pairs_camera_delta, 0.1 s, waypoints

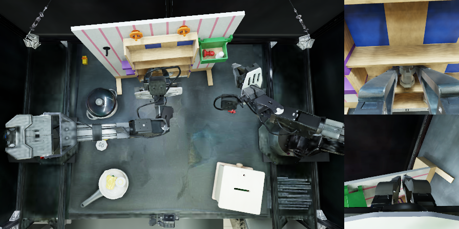R 215 -153 677, -37 -73 58, 20 55 81, 0. L -53 -163 685, -10 -95 30, 99 -10 0, 22. Camera 855, 1 -11 -99

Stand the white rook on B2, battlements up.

R: position x=+0 y=+0 z=-1 rotation rx=+0.4 ry=-0.1 rz=+0.3 | L: position x=+0 y=+0 z=+3 rotation rx=-0.1 ry=-0.5 rz=+0.1 grip=-22
